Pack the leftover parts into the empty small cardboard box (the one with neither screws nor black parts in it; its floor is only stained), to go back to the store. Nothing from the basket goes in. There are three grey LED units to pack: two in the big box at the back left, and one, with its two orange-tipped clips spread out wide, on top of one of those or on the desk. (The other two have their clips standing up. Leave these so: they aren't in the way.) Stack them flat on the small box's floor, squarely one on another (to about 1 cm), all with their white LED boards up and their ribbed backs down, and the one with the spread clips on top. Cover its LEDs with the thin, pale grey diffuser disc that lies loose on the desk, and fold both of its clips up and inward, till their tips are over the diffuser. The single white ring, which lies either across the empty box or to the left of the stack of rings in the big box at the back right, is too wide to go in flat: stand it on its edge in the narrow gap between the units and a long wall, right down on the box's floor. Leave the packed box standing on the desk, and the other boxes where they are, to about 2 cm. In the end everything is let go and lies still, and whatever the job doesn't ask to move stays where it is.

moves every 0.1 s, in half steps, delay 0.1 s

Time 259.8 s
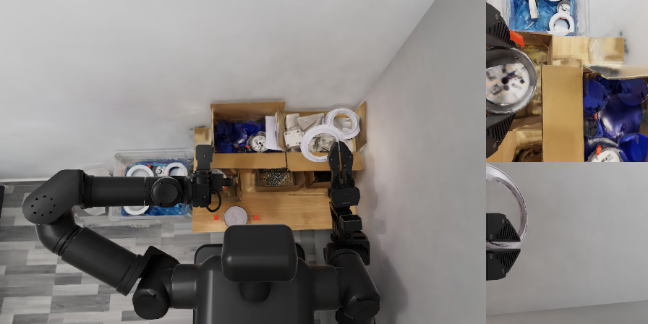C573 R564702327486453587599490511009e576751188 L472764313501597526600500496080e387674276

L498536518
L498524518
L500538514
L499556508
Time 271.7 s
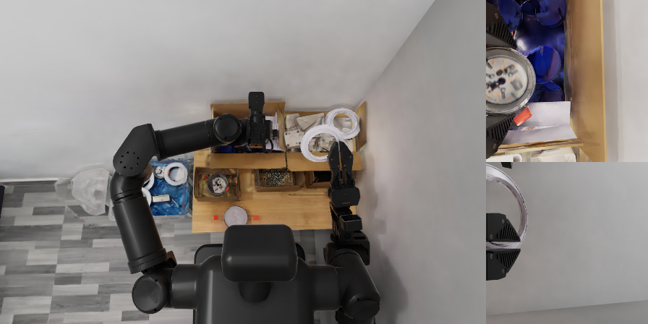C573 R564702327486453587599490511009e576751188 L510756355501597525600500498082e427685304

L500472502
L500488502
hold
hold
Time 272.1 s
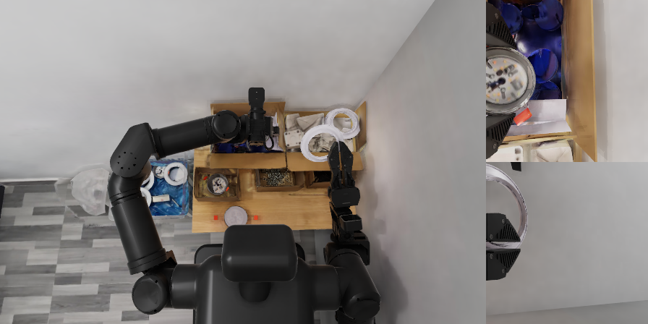C573 R564702327486453587599490511009e576751188 L510753355501597525600500498082e425683303

L481492478
L460486455
L440482431
L430480415
L425486407
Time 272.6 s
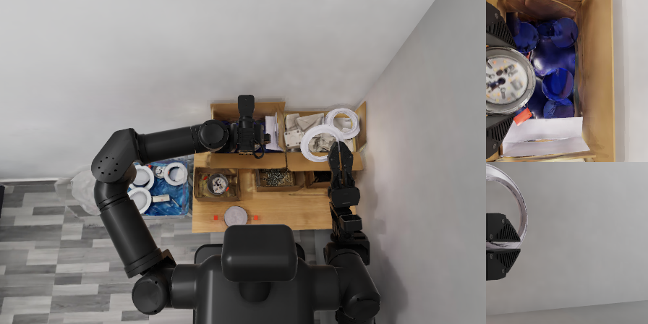C573 R564702327486453587599490511009e576751188 L498750343500597525600500499082e413682298

L427492407
L425498405e415484437
L423500407e416484429
L423506409
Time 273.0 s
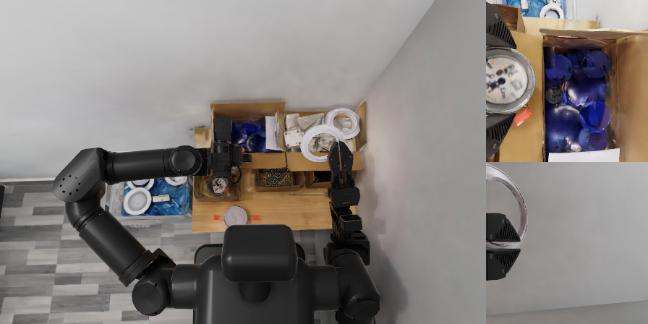C573 R564702327486453587599490511009e576751188 L482748325501597525600500498082e395681286

L423514409
L452552440
L480586472500504500490
L494592487e501518506
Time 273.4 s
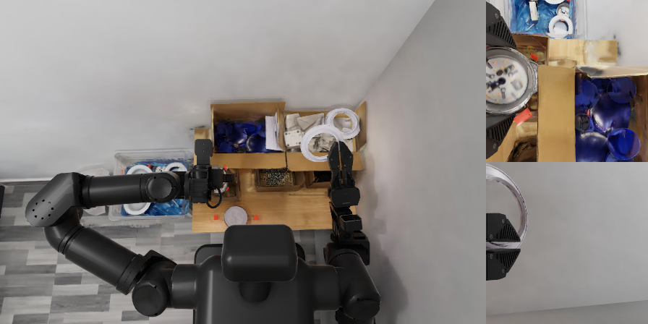C573 R564702327486453587599490511009e576751188 L472757314501596527600500497082e385685276

L497580492e508508511
L498544512
L499520524
L501518522
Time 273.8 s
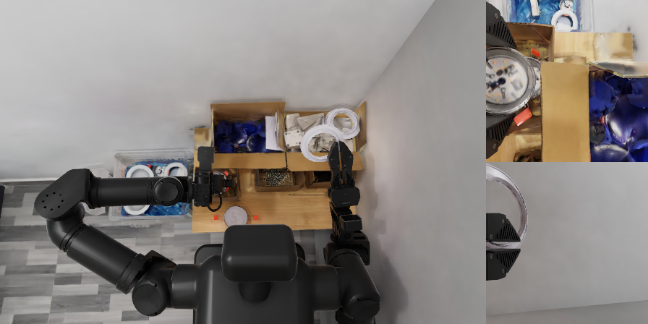C573 R564702327486453587599490511009e576751188 L472767316501597526600500496082e386687278

L499530510
L499554504
L499568506e515512520
L499574504e517514522
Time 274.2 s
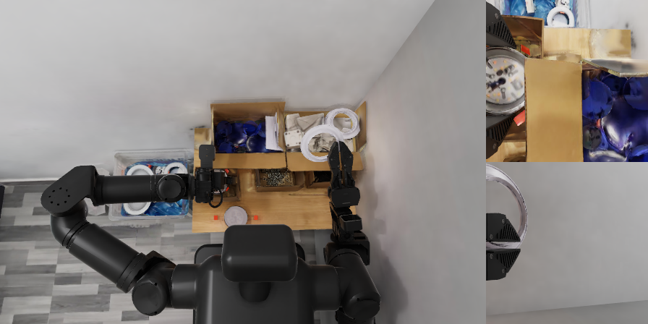C573 R564702327486453587599490511009e576751188 L472776319502597526600499496082e387689280

L497570506
L499554504
L498538500
L500518502
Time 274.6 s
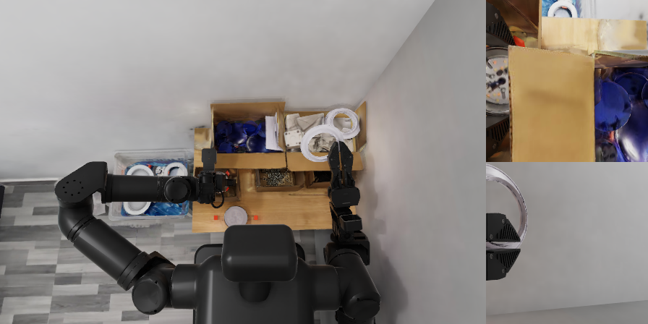C573 R564702327486453587599490511009e576751188 L472787320501597526600500496082e390692283

L500506500
hold
hold
L500500500500500500514
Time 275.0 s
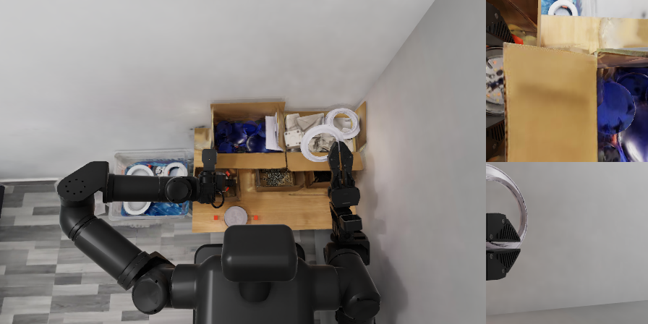C573 R564702327486453587599490511009e576751188 L472787320501597525600500497082e390693284

L500500500500500500506
hold
hold
hold
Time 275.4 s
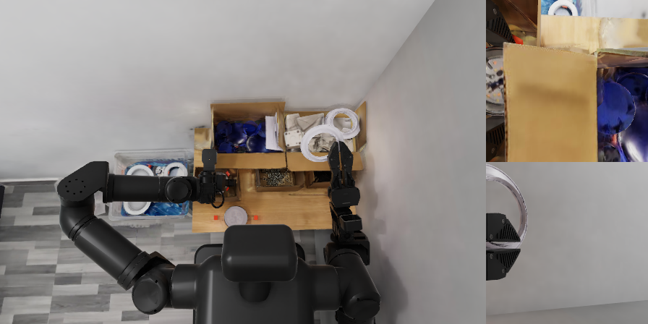C573 R564702327486453587599490511009e576751188 L472787320501597525600500497087e390692283

hold
L501478492
L500454486
L503426475
L501412466
L505404461
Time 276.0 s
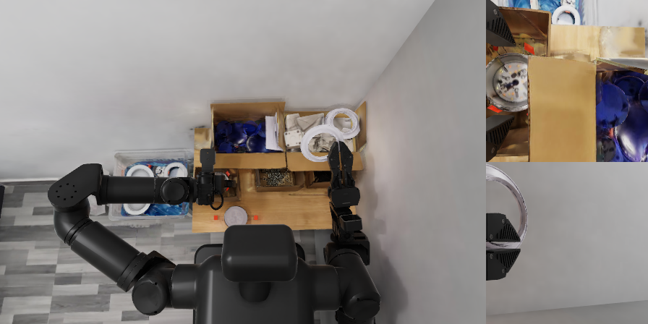C573 R564702327486453587599490511009e576751188 L471775315500597524600500497087e388688280

L505402461
L539440460497532504484
L573478460489562511484
L584496463486570514472e595440576
